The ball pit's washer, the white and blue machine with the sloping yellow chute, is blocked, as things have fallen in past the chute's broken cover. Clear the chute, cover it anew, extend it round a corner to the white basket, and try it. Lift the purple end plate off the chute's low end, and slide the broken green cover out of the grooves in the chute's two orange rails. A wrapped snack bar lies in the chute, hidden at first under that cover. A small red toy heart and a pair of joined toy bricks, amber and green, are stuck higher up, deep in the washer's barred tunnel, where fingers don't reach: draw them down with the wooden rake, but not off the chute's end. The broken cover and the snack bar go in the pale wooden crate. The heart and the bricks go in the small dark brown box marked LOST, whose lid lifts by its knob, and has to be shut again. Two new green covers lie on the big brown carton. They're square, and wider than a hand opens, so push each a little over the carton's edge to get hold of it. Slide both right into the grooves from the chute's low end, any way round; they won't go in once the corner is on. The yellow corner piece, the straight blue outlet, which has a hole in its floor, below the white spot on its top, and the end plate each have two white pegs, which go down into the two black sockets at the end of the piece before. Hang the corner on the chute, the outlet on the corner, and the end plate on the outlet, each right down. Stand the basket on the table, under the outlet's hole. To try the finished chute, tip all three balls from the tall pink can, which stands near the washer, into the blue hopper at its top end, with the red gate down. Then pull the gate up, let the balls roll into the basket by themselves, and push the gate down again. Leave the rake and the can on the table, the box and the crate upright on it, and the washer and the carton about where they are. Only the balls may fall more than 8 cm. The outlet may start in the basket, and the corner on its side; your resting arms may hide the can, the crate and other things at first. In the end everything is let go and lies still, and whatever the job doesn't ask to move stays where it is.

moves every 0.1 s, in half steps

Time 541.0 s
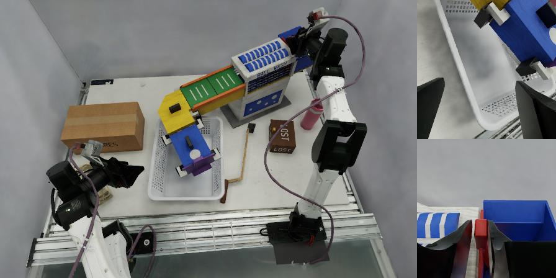C559 R575647445457500590590493542017 L439681334555526579579452461083

R500500500500500500490
R498500500500498500491
R498500500500498500492
R498500500500498500495
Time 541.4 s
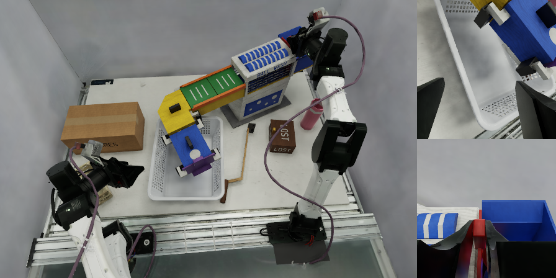C559 R575647446458500591591493542014 L439681334555526579579452461083

R498482498502498500495
R496462496506498498504
R494442494508498499500
R495420492510498499500
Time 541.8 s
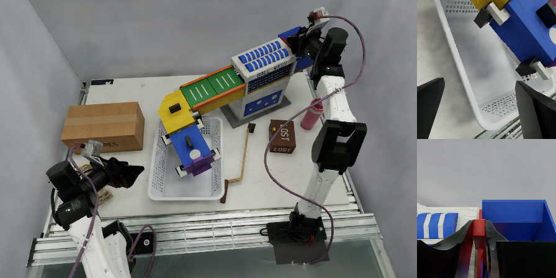C559 R575647446458500591591493542014 L439681334555526579579452461083

R493400490514498497500
R491382485520498497500
R491374483522498497500
R489370483526498496500
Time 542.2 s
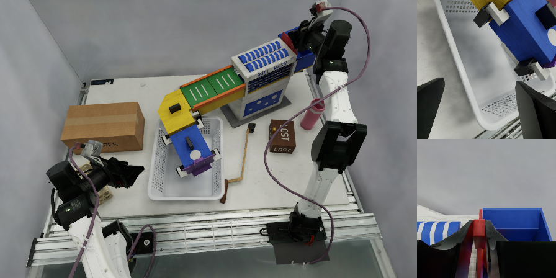C559 R575641445458501591590493542014 L439681334555526579579452461083

R489372481526498496500
R489378481526500496500
R491396481524500496500
R491406483524500496500
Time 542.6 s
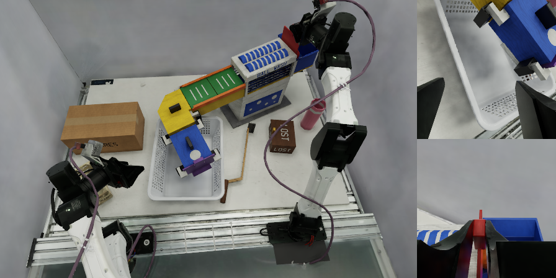C559 R574635445457500590590493543014 L439681334555526579579452461083

R493414484524500496500
R493416484524500496500
R493416484524500496500
R493416484524500496500
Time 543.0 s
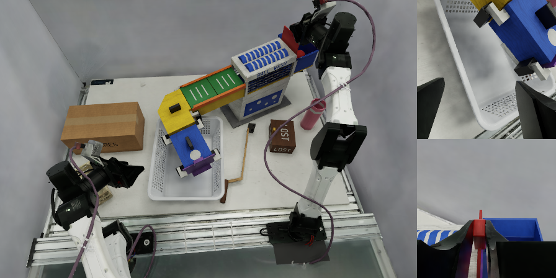C559 R574635445457500590590493543014 L439681334555526579579452461083

R493416484524500496500
R491416483524500496500
R493418484522500495500
R493430486520498497500
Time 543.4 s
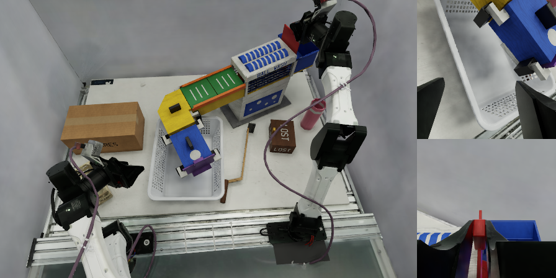C559 R574633445458499591590493542014 L439681334555526579579452461083

R493430484520498495500
R493430484522498495500
R493430484522498495500
R495442488518498497500
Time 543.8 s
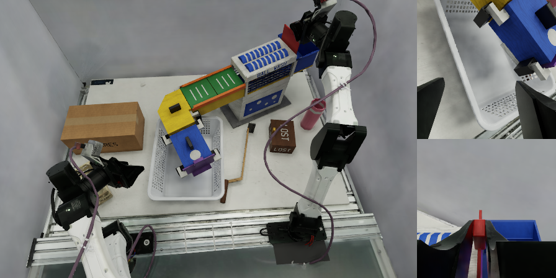C559 R574633445458499591590493542014 L439681334555526579579452461083

R497454490514498497500
R497454490514498497500
R499462492512500499500
R500470494510500499500
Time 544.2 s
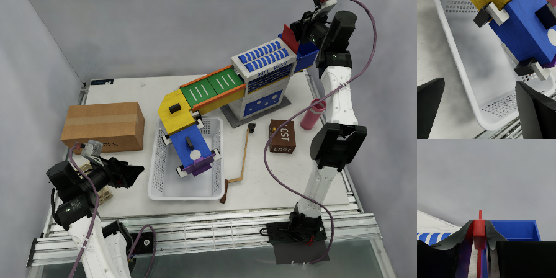C559 R574633445458499591590493542014 L439681334555526579579452461083

R500476494508500499500
R502482496506500498500
R500482496506500498500
R502488498
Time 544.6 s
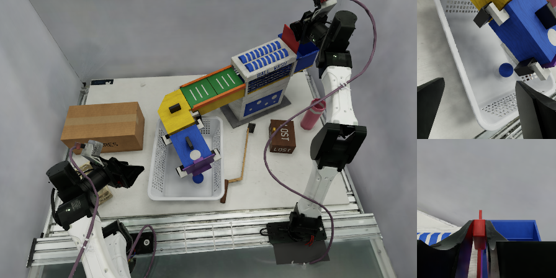C559 R574633445458499591590493542014 L439681334555526579579452461083

R504494498502500500500
R504498500
R504498500
R504498500
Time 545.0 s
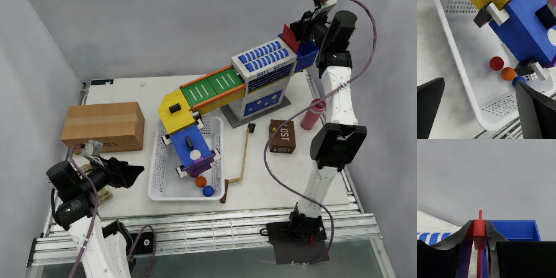C559 R574633445458499591590493542014 L439681334555526579579452461083

R504498500
R504498500
R504498500
R504498500
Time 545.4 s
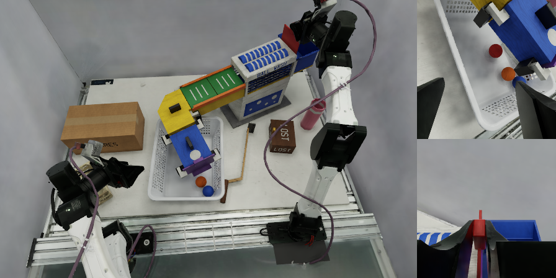C559 R574633445458499591590493542014 L439681334555526579579452461083

hold
hold
hold
hold
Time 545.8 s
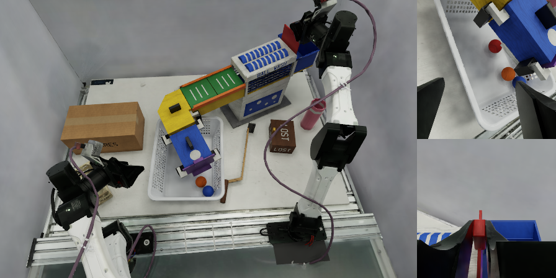C559 R574633445458499591590493542014 L439681334555526579579452461083

hold
hold
hold
hold
R504518500496502500500
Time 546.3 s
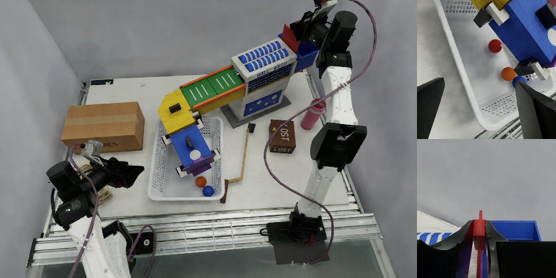C559 R574633445457498590590493543014 L439681334555526579579452461083

R506536500492502499500
R508558503488504499500
R510582503482504501500
R510600503476504500500
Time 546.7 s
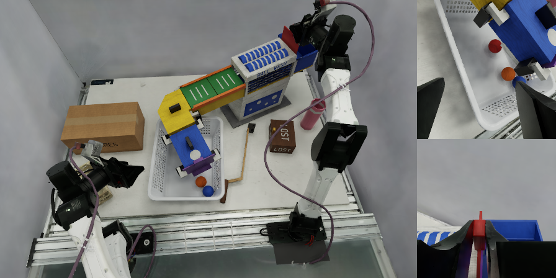C559 R574636445457497590590493543014 L439681334555526579579452461083

R510612505472504500500
R508620504468504502500
R508624504466504502500
R510616503466504502500
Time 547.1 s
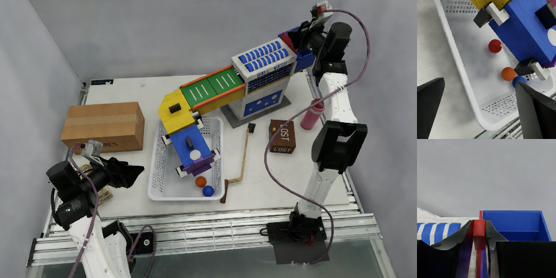C559 R575642445457498590590493543014 L439681334555526579579452461083

R510616503466504502500
R508614503464504502500
R508616503464504504500
R508614503464504504500
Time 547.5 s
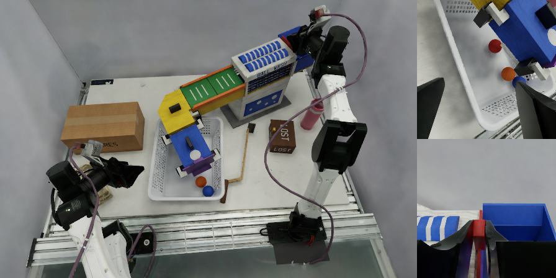C559 R575646446457500590590494543014 L439681334555526579579452461083

R508614503464504504500
R508612501464504504500
R506612500464504504500
R508618503462504504500
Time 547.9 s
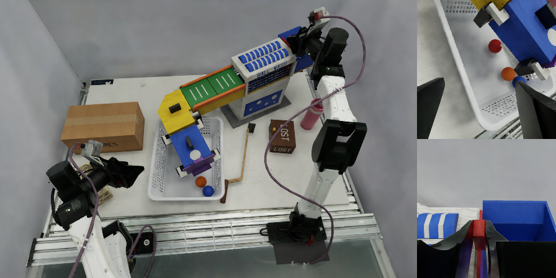C559 R575647446457500590590493543014 L439681334555526579579452461083

R506624502460504505500
R508624503458504505500
R506624502458504505500
R506624502458504505500
